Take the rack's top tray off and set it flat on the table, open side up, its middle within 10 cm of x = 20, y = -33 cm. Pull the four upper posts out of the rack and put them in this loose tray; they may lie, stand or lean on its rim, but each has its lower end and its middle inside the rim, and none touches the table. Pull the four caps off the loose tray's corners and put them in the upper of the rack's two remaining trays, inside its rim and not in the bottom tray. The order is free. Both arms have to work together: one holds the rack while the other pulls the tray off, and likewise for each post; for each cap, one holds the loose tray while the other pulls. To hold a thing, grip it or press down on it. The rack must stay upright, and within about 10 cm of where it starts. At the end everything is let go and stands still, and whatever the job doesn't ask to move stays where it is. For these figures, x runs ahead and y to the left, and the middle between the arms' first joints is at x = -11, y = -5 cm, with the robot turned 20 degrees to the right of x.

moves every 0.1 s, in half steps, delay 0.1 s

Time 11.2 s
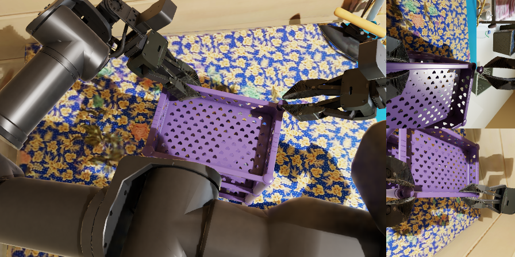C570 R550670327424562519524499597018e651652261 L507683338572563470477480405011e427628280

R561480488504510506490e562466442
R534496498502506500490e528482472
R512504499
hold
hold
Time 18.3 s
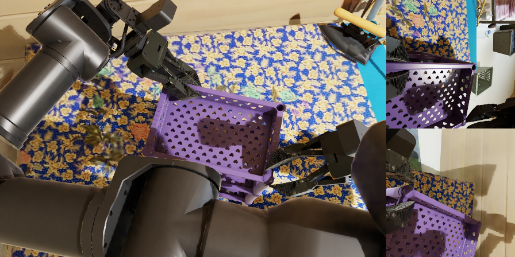C570 R539677289424564487482500598031e663633264 L507683338572563470477480405011e427628280

hold
R500502500500500500469
R500500500500500500469
R500500500500500498478
R500500500500500498484
R500500500500500500484
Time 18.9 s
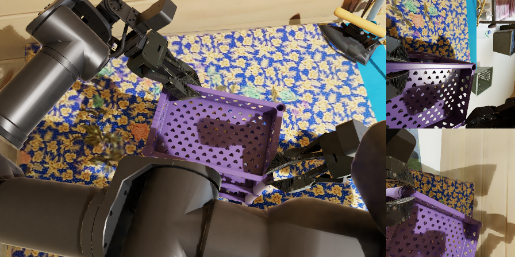C570 R539677289425564486482500598016e663633264 L507683338572563470477480405011e427628280

R502500500500500500484
R502492500
R500482500
R500476500
R500476500
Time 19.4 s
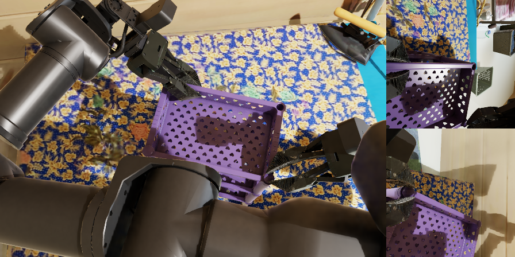C570 R539675289425564486482501598016e663632265 L507683338572563470477481405011e427628280

R500484502
R498492502
hold
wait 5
R506500504498502502490e507496491
R523502514494506504490e520488475
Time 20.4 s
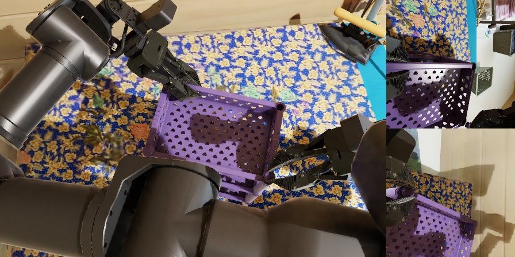C570 R539672289424563486482500598016e665630263 L507683338572563470477481405011e427628280

R550506529490512507490e537476451
R573508541489516509490e548466433
R592508550489520509490e549458420
R604506551493524509490e544454415
R603502545495524508490e536454417
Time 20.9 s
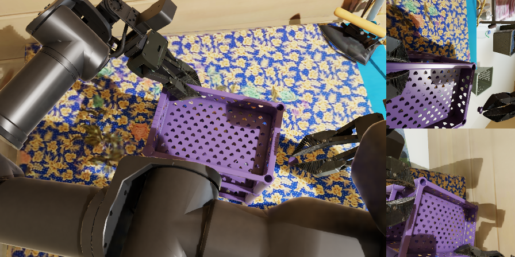C570 R556671299417555493495505600016e673623251 L507683338572563470477481405011e427628280

R591502534496518506490e525460432
R562504522498512502490e513474457
R529504508498506500490e505490482
R508502499
hold
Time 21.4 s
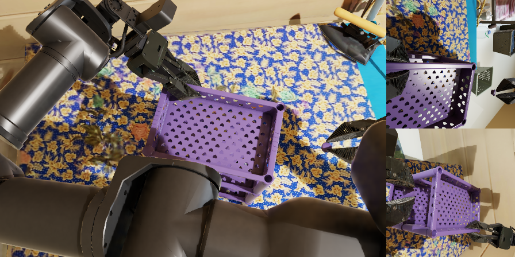C570 R568670303414552499503507600016e677618241 L507683338572563470477481405011e427628280

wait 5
R492512507500502500490e497508508
R471542520500506498490e488530527
R440580530500510498490e475558550
R408608528498512500490e458582565
R385628516498514498490e439598568
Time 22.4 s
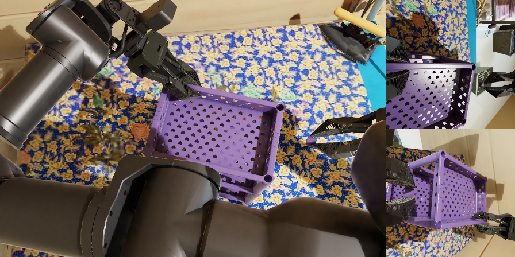C570 R559685312416553508512505599016e671627248 L507683338572563470477481405011e427628280

R368630501500512498490e424606563
R359616486502510498490e413602554
R366596477504508498490e413590542
R388566472504504500490e424570527
R428538477e451542513
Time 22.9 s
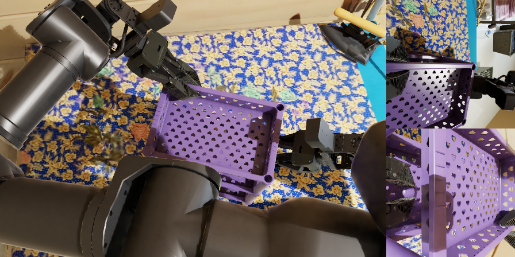C570 R528712312419555520524500597016e655648260 L507683338572563470477481405011e427628280

R469514486e478518505
R492504497
hold
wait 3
R500500500500500498516
R500500500500500498516
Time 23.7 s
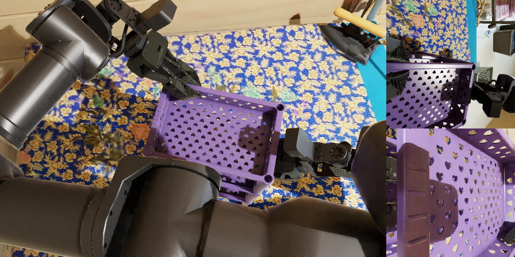C570 R525714310420556519524500597017e650652261 L507683338572563470477481405011e427628280

R498496498500500500513
R498496498500500502506
hold
hold
hold
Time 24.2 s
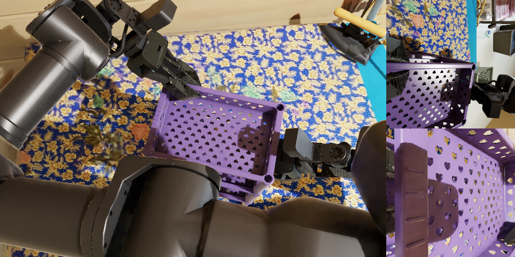C570 R524713310419556520524500597031e651651261 L507683338572563470477481405011e427628280

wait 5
R508496501e506494500
R532484506498500500500e526480492
R565464510496500502500e549460483
R591440518496502504500e568438471
R611424516496504504500e577422461
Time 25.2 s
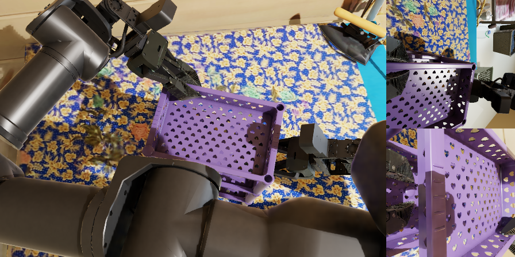C570 R535707310418554517523505597031e659644257 L507683338572563470477481405011e427628280

R617406512496504504500e579410449
R615394506498502504500e572406437
R602388501502502504500e559406432
R588394492502502504500e547412429
R571406487504502504500e534424434
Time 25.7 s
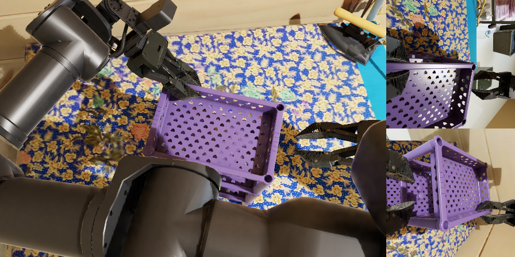C570 R561681309415550515523510597031e674624243 L507683338572563470477481405011e427628280

R551426488504502504500e520442444
R530456492e510464467
R512482499e503486488
R502494500
hold
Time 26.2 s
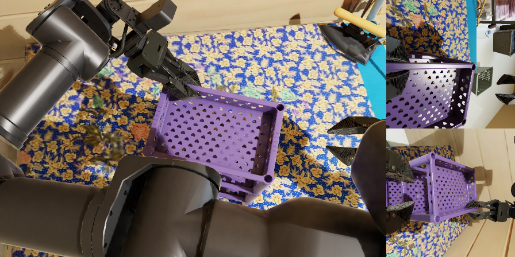C570 R568671307414548517524508597031e678615235 L507683338572563470477481405011e427628280

hold
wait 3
R496500506e499504508
R484502527498502502500e494514532
R468504554496504502500e486526565
R449506572494502500500e476532594
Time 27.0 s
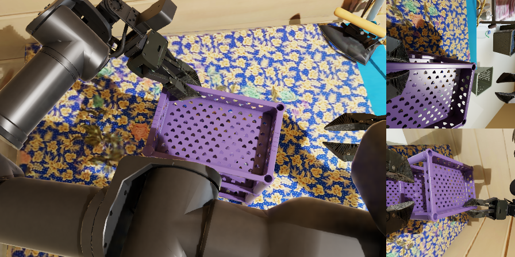C570 R565672312414548517526511596031e676617242 L507683338572563470477481405011e427628280

R427504581492500501500e462530619
R407502583492500499500e447522634
R395502573491496493500e431510639
R388502558491492489500e417496638
R389500546495492484500e408482627
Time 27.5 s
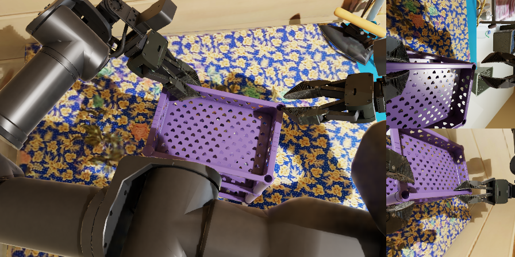C570 R543674331416553512526519595031e663621271 L507683338572563470477481405011e427628280

R398502531497492482500e407472609
R413502518497490484500e414470586
R434504508499492486500e430474561
R460502507501496490500e456482535
R484500503e481490515
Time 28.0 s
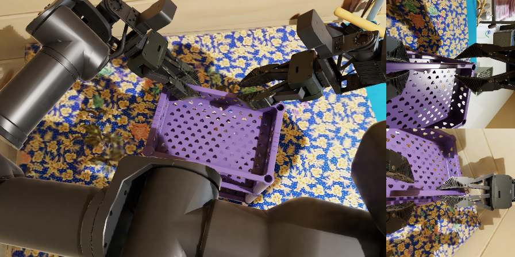C570 R524675335423564506523519595031e646616290 L507683338572563470477481405011e427628280

R498502504
R502504504
R502502504
hold
hold
hold
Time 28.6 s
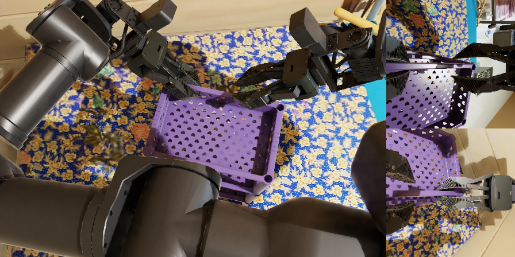C570 R524675335424564506523519595031e643616292 L507683338572563470477481405011e427628280

hold
R490520499e490510503
R472552496e474530508
R467564488e470538508
R479538487e482524505
R494510494
hold
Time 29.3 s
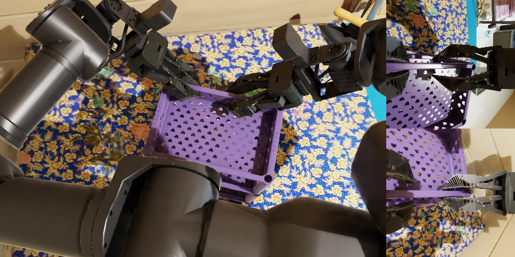C570 R519684334424564506523519595031e640620293 L507683338572563470477481405011e427628280

hold
hold
R498500500500498500468 L500500500500500500521
R498500500500498500468 L500500500500500500521
R498498500500500500478 L500500500500500500518
R500498500500500500489 L500500500500500500507
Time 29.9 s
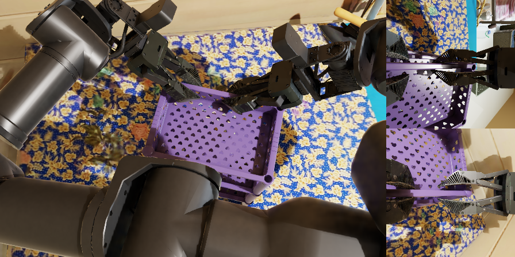C570 R519684334424565505523519596011e640620293 L507683338572563470477481405029e427628280

R500498500500500500489
R500498500500500500489
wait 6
L500498502502498500500e500502496
L496492504504498498500e499506490
L492486505506496494500e499512480
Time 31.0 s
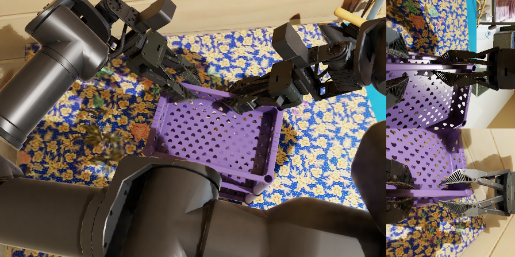C570 R519684334424565505523519596011e640620293 L506683339572563472478482404031e427628278

L485480509510492493500e498516470
L473478510512490493500e495516460
L461476509512488493500e495514454
L448476508510486497500e494512448
L440476506510484501500e494508446
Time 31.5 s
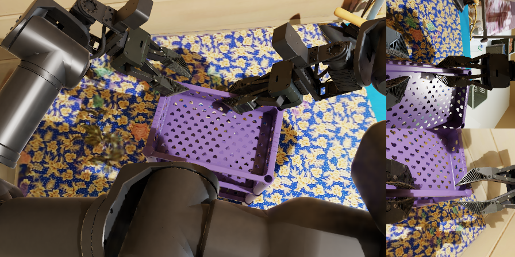C570 R519684334424565505523519596011e640620293 L498676342577561485486492401031e426631269

L436478504512484501500e494502444
L438482500510486503500e495498450
L448488498506488506500e495496460
L470492496504492504500e498496474
L488498495e499498488
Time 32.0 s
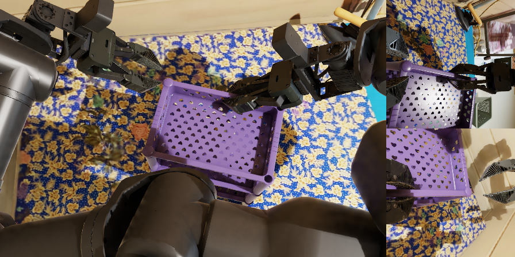C570 R519684334424565505523519596011e640620293 L485672343577564499498500400031e425632259

L498500496
hold
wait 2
L514516501e500500506
L538544503500502500500e501500514
L544550499e501500518
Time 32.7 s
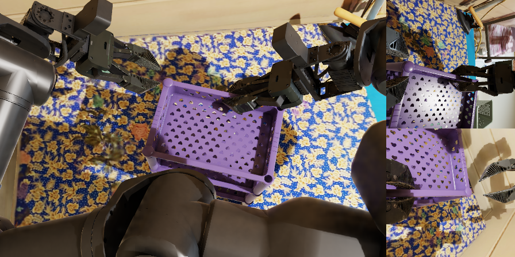C570 R519684334424565505523519596011e640620293 L488676343576564500499501400031e425631258

L524526496e501500512
L510512495
L500512494
L500512496
L500512496
L500512496
L500512496
L500512494
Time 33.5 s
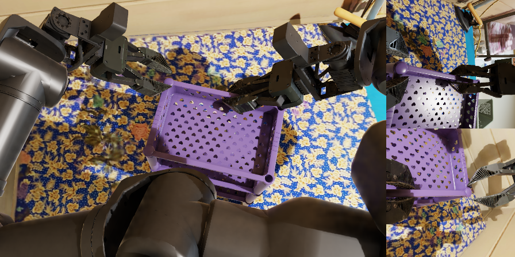C570 R519684335424564506523518596011e640620293 L491678343577564499497501400032e425631260

L496508496
L496508498
L496508498
L496508498
L496508498
L496508498
L496508498
L496508498
L496508498
L496508498
L496508498e500500502
L494510498e500500502
L494510498e500500502
L494510498e500500502
L494510498
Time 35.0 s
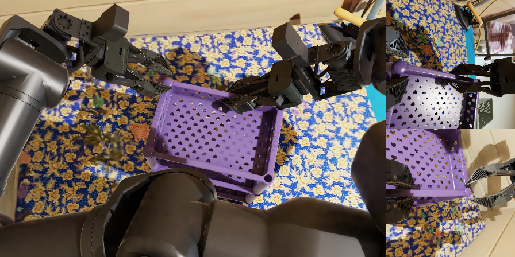C570 R519684334424564505523519596011e640620293 L491678343577564498497501400031e425631260

L494510498
L494510498
L494510498
L494510498
L494510498
L494510498
L494510498
L494510498
L494510498
L494510498
L494510498
L494510498
L494510498498500500468
L494510498498500500468
L492510503498498502477
L492512503496498504479
L492512501496498502480
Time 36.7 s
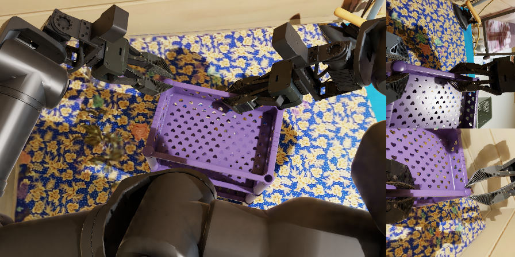C570 R519684334424564505523519596011e640620293 L492678343577563497495501400021e425631260

L492512501498496502480
L492502501
L492494503
L494486502
L494480504
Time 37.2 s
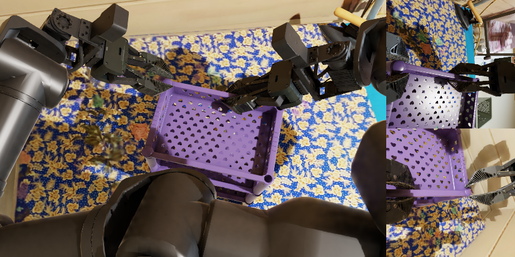C570 R519684334424564505522519596011e640620293 L491677342577564498497500400017e424631260

L496484504500500500483
L498492502500500500484
L502496500500500500484
L502496500
hold
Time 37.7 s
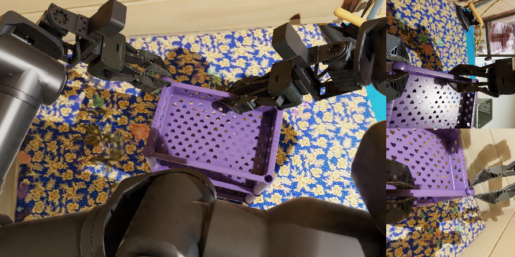C570 R519684334424564505523519596011e640620293 L490675343576564498498499400017e425631259

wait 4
L490498499500502496490e502506498
L457496493499502488490e509522487
L423500485499500480490e518542477
L406510476500498476490e524550474
L412518470501498480490e525548478
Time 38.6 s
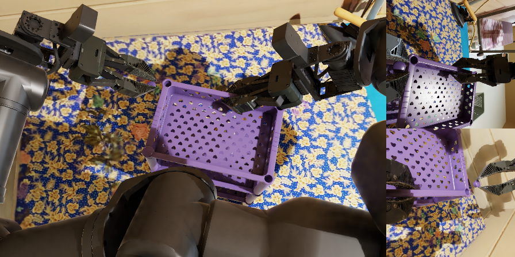C570 R519684334424564505523519596011e640620293 L477675338584555495494500400017e427636256

L440518476499498486490e519532487
L476508494502498494490e508514497
L496500502
hold
hold
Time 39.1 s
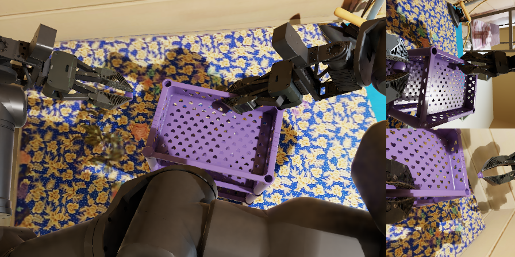C570 R519684334424564505523519596011e640620293 L470678335587550495495500400017e431643253

hold
L518528497498500502490e506508496
L561594482494500506490e519528483
L617654456495502510490e538550465
L658666433499506508490e549560457
L666630429502510502490e549554459
L623574446502508498490e534534474
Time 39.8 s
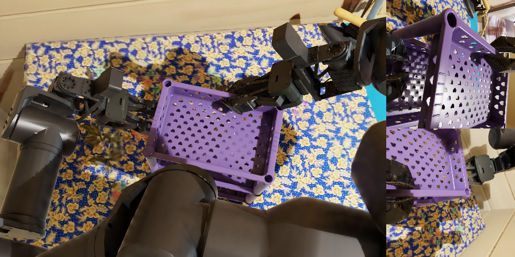C570 R519684334424564505523519596011e640620293 L498711325582557494494499400017e437651247

L557524476e515514489
L512504493
hold
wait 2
L500500500500500502515
L500500500500500500515
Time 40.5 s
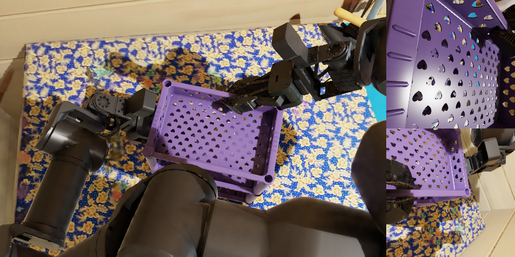C570 R519684334424564505523519596011e640620293 L505714322583556493492500400018e440654245

L500500500500500500513
L498502500500500500506
hold
hold
hold
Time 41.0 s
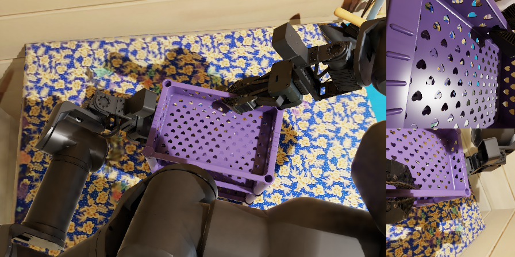C570 R519684334424564505523519596011e640620293 L505714322583556493492500400031e439653245

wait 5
L482492499e494492496
L438468502502498498500e478474494
L390440507506496500500e461452491
L368424511510498501500e455440493
L381422512512498501500e460442497
L418446510508498501500e474458500
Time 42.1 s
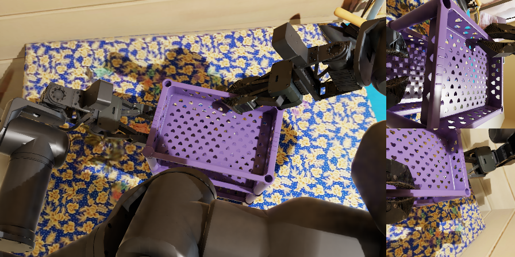C570 R519684334424564505523519596011e640620293 L482698324584554498493507401031e433645244

L464478502e488482499
L492498501
hold
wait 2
L496494494e496492494
L489478481500502504500e489474483
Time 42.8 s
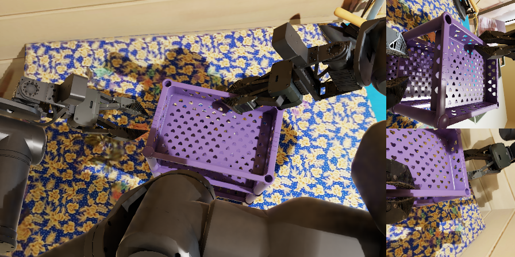C570 R519684334424564505523519596011e640620293 L477695324584554498493508401031e430639242

L481456463499504508500e482450469
L482440449497508510500e475430462
L488434439495512512500e475416464
L498434436493516515500e478410469
L508442439493518515500e481414481
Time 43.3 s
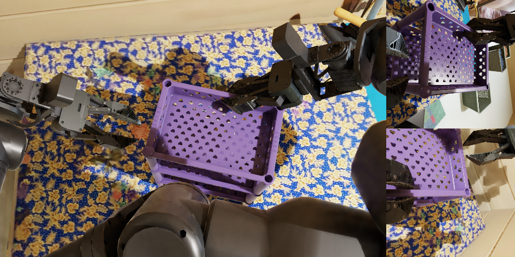C570 R519684334424564505523519596011e640620293 L474680312579561491485505401031e426626236

L513456449493516511500e487430489
L510474465494512506500e492456497
L505490484496506502500e496480500
L502498494
hold
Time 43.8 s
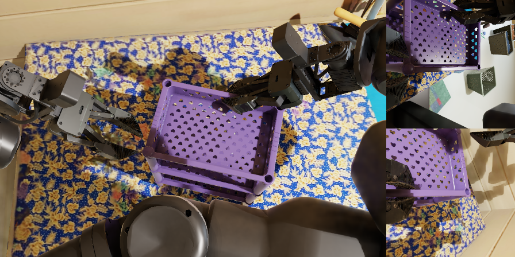C570 R519684334424564505523519596011e640620293 L476674305575564482476500403031e424614234

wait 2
L510506495e502500496
L527520490500498500500e503500490
L531526486e505500488
L517514489e503500490
L504504496
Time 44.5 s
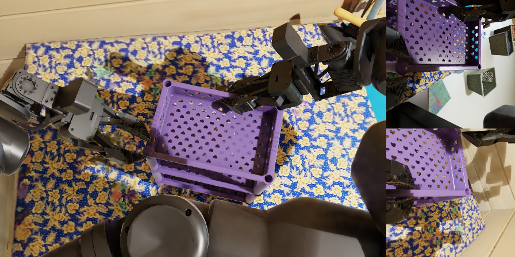C570 R519684334424564505523519596011e640620293 L481677304575564482477500403031e424614233

hold
hold
hold
L500500500500498500469
L500500500500498500469
L500500500500500500478
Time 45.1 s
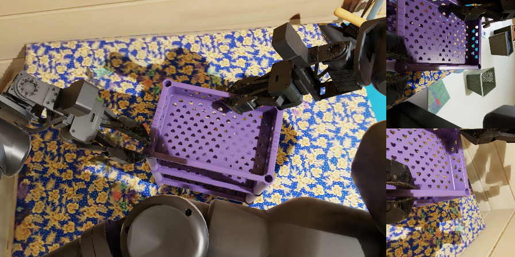C570 R519684334424564505523519596011e640620293 L481677304575564483478500402018e424615233

L500500500500500500483
L500500500500500500483
L500500500500500500483
L500490500
L500482500
L502476500
L500478500
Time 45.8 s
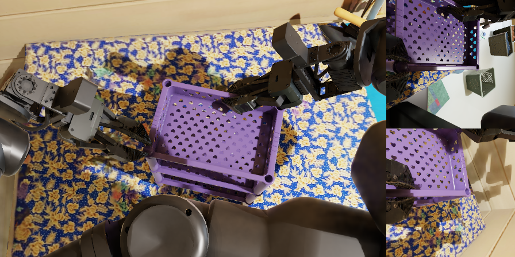C570 R519684334424564505523519596011e640620293 L481674304575564483478500402018e424614232

L500486500
L500496500e498488500
Le498490500
hold
hold
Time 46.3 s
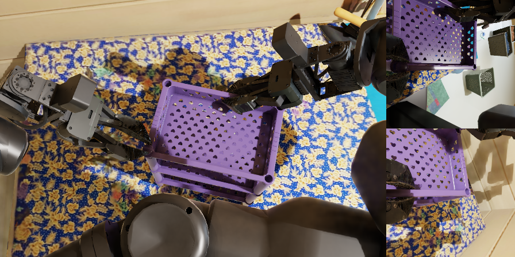C570 R519684334424564505523519596011e640620293 L481673303575564483478500403018e424614233

hold
L495500514502498498490e498508506
L481502545501494492490e496530526
L468504582501488486490e496554552
L459504609503486484490e497564570
L458500613505486484490e499556578
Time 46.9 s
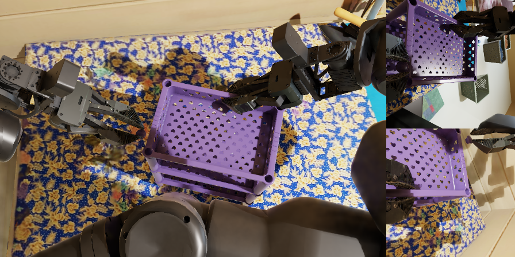C570 R519684334424564505523519596011e640620293 L475674317581558488485501401018e423620240

L463494601505488486490e501540572
L474494566503492492490e501524548
L490496529e501510522
L499496508
hold
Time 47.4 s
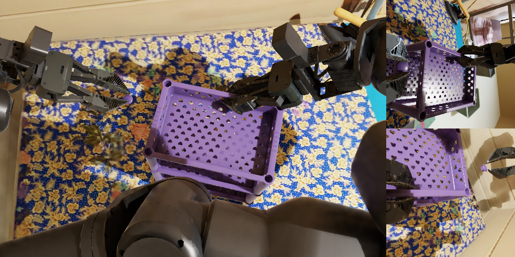C570 R519684334424564505523519596011e640620293 L469673331585553495491505401018e423628251

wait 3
L506514496498500502490e502504500
L521552485494502504490e508520495
L544594471492504507490e515540489
L571622459493506509490e523554486
L595628451495510508490e531562486
